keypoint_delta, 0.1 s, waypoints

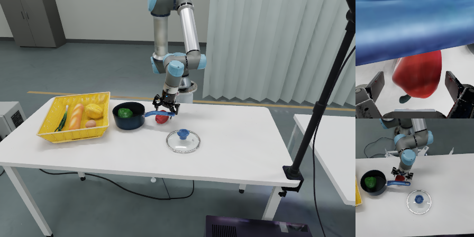R -77 684 1053, -23 97 9, -90 -25 35, 88. Camera 720, 0 56 83, 100 0 0

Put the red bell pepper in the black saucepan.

R499503500462489514535509487
